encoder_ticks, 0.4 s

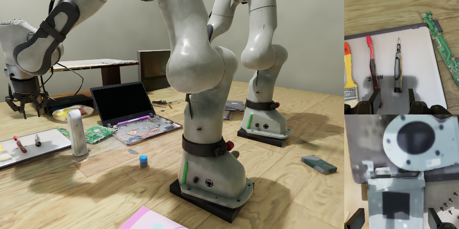R joints -16 12 2 -155 1 167 57, 394 -356 28, 0 0 -100, -95 -32 0, 88. L joints 1 27 20 -109 -33 143 61, 661 468 158, 29 -10 -95, -31 -95 1, 42. Camera -290 772 437, 58 -74 -32, -79 -62 0
1871,2183,2070,283,2063,3946,2692,88,2057,2353,2279,813,1672,3680,2745,42

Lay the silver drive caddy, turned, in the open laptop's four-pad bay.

1871,2183,2070,282,2063,3945,2692,87,2056,2356,2279,815,1675,3680,2743,41
